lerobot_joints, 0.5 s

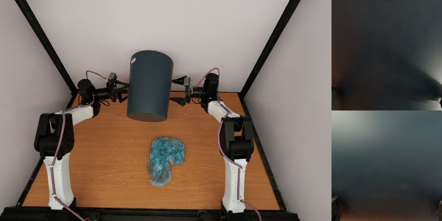R joints 5 131 102 25 -78 -27, 529 -90 244, 11 99 -1, 92 -10 37, 90. L joints -1 130 91 53 78 -83, 521 132 244, 19 -98 5, -35 -2 94, 90. Camera -55 -56 811, 63 0 -78, 2 -100 1
{"right_j1.pos": 4.9, "right_j2.pos": 131.3, "right_j3.pos": 102.1, "right_j4.pos": 24.8, "right_j5.pos": -78.0, "right_j6.pos": -26.5, "right_grip.pos": 100, "left_j1.pos": -1.0, "left_j2.pos": 130.0, "left_j3.pos": 90.7, "left_j4.pos": 53.1, "left_j5.pos": 77.8, "left_j6.pos": -83.0, "left_grip.pos": 100}

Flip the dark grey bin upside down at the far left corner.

{"right_j1.pos": 13.4, "right_j2.pos": 140.5, "right_j3.pos": 111.4, "right_j4.pos": 31.2, "right_j5.pos": -78.8, "right_j6.pos": 6.6, "right_grip.pos": 100, "left_j1.pos": 5.5, "left_j2.pos": 118.1, "left_j3.pos": 81.0, "left_j4.pos": 32.8, "left_j5.pos": 79.1, "left_j6.pos": -90.6, "left_grip.pos": 100}
